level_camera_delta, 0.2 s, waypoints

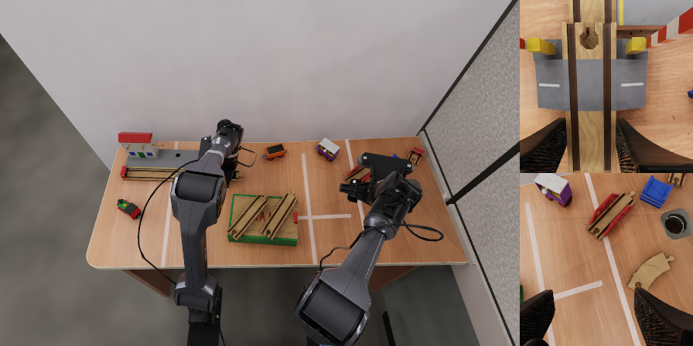R 280 722 360, 10 89 45, 98 0 -22, 67. L -104 884 514, -13 99 1, 4 0 100, 39. Camera 921, 0 86 50, 100 0 0

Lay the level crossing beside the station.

R501500499500501501499 L500503502500500500487
